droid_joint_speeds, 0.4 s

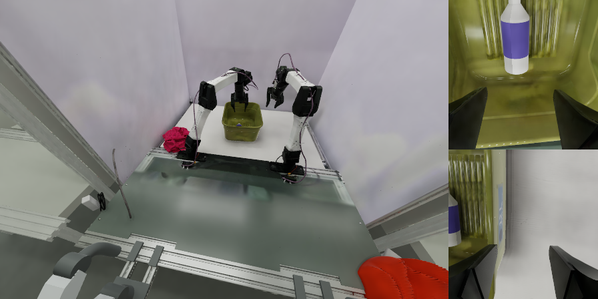R joints 15 103 107 -65 -3 11, 388 -190 227, 47 19 -86, 11 -98 -15, 54. L joints -40 121 131 -84 -6 -41, 336 32 200, 29 -8 -95, 5 -99 10, 69. Camera -606 -9 687, 72 11 -69, 16 -99 1

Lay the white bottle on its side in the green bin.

[0.00, 0.00, 0.00, 0.00, 0.00, 0.00, 0.42, 0.00, 0.00, 0.00, 0.00, 0.00, 0.00, 0.26]
